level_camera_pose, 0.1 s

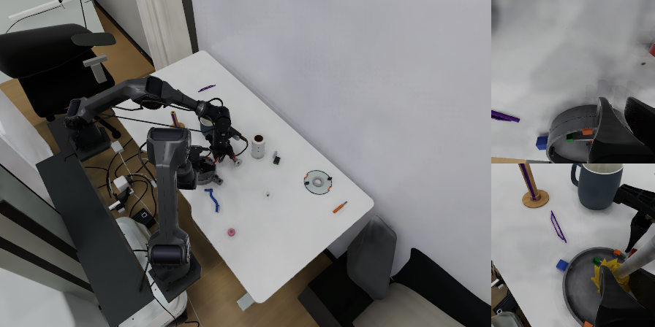R -177 1000 665, 4 64 77, 100 0 -5, 21. L -107 1062 722, -12 98 -13, 74 0 -68, 21. Camera 1095, 0 84 55, 100 0 0
R456750416504564577600500495021 L473765430488598487574500432021

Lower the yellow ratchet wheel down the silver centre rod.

R455754416503564576600500495000 L475766428489599488574500433022
